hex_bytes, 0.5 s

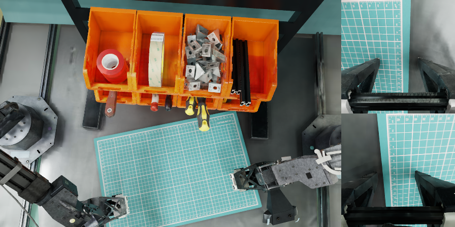R 239 863 30, -11 99 -2, -97 -11 -21, 56. L -167 863 -53, 10 99 4, -98 11 -19, 56. Camera 879, 1 97 25, 100 -1 0

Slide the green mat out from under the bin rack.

7F17F58148008008004188357D27EE80B8257F0674
